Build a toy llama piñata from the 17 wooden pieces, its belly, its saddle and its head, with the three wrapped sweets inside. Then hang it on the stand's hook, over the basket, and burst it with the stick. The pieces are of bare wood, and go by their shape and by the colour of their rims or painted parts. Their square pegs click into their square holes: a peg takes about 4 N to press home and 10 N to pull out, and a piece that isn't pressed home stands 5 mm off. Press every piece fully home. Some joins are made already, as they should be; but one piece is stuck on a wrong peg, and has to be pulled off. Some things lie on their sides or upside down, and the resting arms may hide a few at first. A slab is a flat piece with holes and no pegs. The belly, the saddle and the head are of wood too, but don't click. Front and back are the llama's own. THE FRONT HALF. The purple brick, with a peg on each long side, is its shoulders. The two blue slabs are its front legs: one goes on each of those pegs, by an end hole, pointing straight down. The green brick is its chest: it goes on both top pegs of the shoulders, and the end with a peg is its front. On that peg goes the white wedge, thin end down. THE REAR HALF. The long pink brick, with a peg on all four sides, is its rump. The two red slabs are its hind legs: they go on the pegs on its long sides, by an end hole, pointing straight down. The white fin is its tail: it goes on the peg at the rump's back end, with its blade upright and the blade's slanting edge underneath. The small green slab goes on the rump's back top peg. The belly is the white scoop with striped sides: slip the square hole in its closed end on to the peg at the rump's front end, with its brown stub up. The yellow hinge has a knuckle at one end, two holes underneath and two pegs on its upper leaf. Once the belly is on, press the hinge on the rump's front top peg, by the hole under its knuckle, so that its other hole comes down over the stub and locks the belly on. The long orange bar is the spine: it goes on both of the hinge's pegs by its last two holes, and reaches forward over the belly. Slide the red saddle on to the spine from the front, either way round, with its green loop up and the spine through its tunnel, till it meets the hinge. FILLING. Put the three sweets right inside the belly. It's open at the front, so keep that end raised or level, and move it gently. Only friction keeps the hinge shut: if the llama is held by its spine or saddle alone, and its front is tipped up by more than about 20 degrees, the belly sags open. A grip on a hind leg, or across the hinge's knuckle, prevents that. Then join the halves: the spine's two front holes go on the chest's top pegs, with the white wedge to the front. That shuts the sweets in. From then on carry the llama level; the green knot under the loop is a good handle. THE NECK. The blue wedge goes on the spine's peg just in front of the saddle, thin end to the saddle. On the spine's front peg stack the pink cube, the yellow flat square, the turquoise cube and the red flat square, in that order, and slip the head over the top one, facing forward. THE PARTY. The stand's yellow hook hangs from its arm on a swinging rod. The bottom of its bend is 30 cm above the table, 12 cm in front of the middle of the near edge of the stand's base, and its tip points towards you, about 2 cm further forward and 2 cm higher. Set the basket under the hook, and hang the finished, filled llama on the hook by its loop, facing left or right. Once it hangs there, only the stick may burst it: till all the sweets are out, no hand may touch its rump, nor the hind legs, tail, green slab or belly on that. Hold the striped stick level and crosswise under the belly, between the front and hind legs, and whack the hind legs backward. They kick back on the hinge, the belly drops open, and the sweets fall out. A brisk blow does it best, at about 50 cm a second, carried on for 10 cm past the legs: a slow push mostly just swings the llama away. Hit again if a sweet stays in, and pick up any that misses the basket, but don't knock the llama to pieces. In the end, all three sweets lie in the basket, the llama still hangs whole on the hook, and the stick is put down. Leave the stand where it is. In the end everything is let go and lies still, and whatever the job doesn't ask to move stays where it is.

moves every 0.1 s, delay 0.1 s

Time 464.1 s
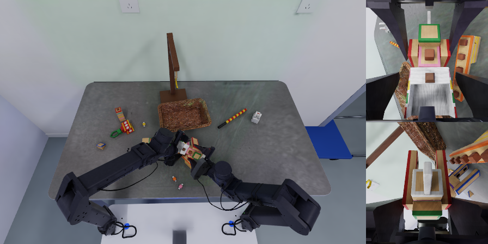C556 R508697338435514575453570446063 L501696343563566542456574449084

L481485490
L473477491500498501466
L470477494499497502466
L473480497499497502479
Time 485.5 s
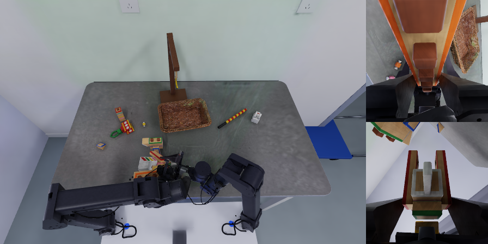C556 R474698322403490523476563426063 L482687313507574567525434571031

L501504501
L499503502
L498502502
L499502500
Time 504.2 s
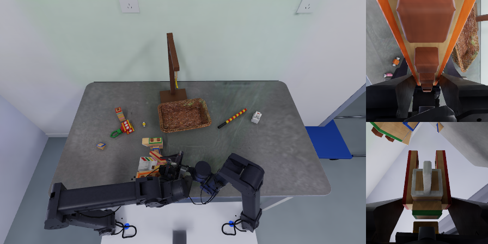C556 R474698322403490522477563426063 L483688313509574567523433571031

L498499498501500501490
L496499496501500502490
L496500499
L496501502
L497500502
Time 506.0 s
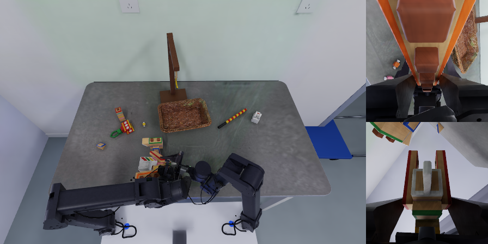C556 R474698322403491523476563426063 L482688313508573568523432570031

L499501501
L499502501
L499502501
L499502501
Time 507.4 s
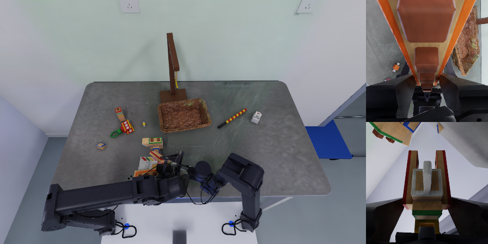C556 R474698322403491523476563426063 L480689316507574567523433571031

R498486488504495505490 L483505508501497507490
R498486489504495505490 L484504507502497507490
R498485488505494505490 L483504508502496507490
R498485488505494505490 L483504508503496507490
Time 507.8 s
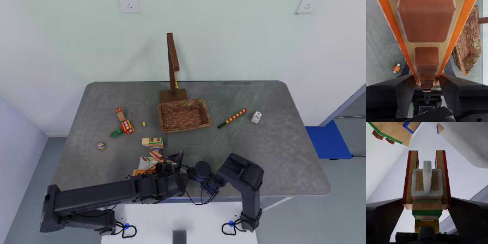C556 R474698322403491523476563426063 L480690316508574566524434571031

R498485488505494505490 L483504508503496507490
R498487490504495504490 L487502505502497506490
R499489492503496504490 L491501504502497505490
R499491494503497503490 L493501503502498504490
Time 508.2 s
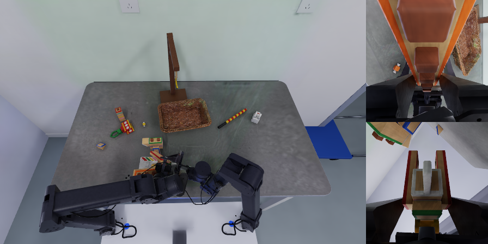C556 R474699322403491524476563426063 L480690316509575566523434571031

R499493496502497502490 L495500502502498503490
R499495498502498502490 L497499501502499502490
R500497499501499501490 L500499500501500501490
R500498499 L501499499
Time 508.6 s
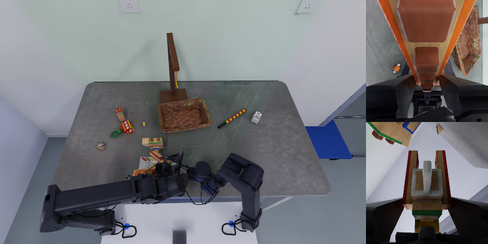C556 R474698322403491523476563426063 L480690316508574566523434571031

R500498499
hold
hold
hold
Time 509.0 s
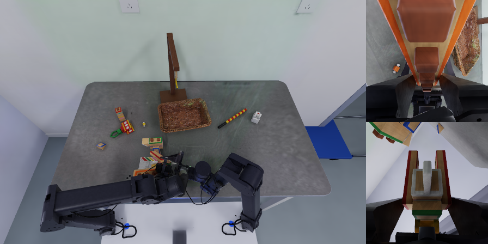C556 R474698322403490523476563426063 L480690316508574567524434571031

hold
hold
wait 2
L500501500500500499516
L500501500500500499516
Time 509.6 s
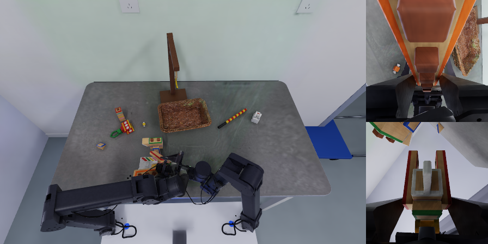C556 R474698322403490523476563426063 L480690316507574567524433571032

L500500500500500499513
R500500502
R500501502
R500500502
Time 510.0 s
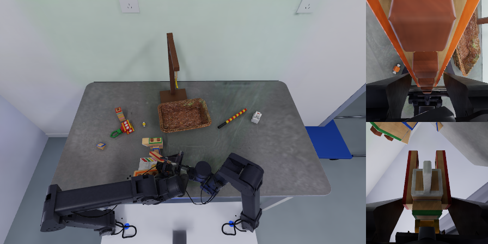C556 R474698321403490521477563426063 L480690316507574567524433571046

R500500502
R500500502 L500493493
R500500502 L500487486
R500500502 L498475484497497496500
R500500502 L496468487494493492500
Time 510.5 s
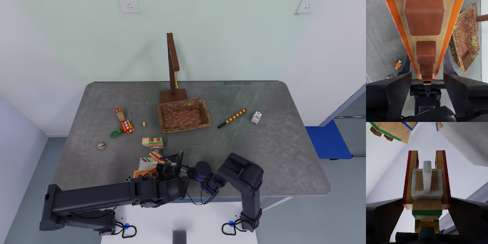C556 R474698322403490521477563426063 L481686312510574566523433571046

L497469494491491489500
L498475499489491488500
L499478504489492486500
L500479506490492485500
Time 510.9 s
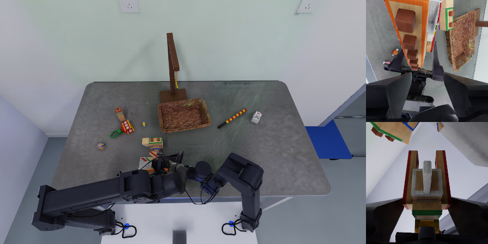C556 R474698322403490522477563426063 L480674311515578560506438579046

L501476507491492484500
L501475507491493484500
L500474508491493484500
L500473509492493484500
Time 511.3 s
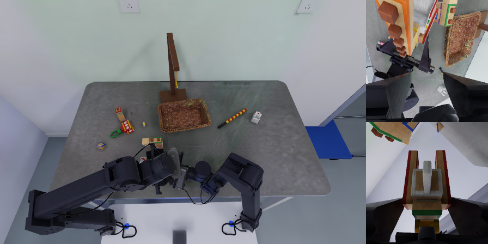C556 R474698322403490522477563426063 L480665315526580554485448584046

L500475514492492484500
L499477518492491485500
L499483524492490488500
L499490525492490490500
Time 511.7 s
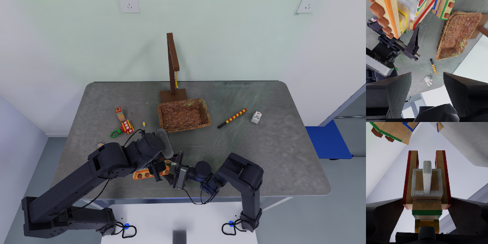C556 R474698322403490522477563426063 L478655322535578551465460585046

L499496520493492493500
L499499516494494495500
L499501514495495497500
L499503513496495498500
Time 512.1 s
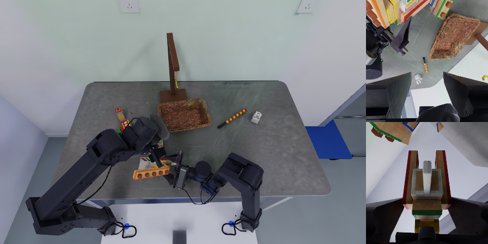C556 R474698322403490522477563426063 L477653331536579550453470583046

L499503510497496498500
L499502508497497498500
L500500508498498498500
L500501508498498499500
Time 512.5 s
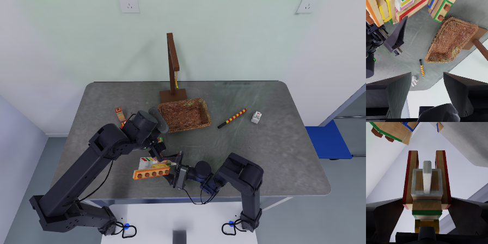C556 R474698322403490522477563426063 L476654335535580549448473581046

L500501507498498499500
L500502507498497499500
L500501504
L501501502490481487500
